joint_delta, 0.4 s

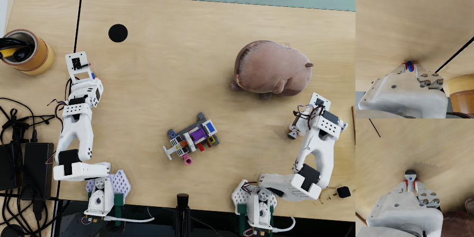R joints 24 10 14 70 92, 172 -289 14, -7 -5 -100, 49 87 -8, 11. L joints -17 7 29 18 95, 264 269 12, 56 16 -82, -27 96 0, 9. Camera 101 17 669, 12 1 -99, 7 -100 0

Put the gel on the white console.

R522166955065481509 L500500500500498493
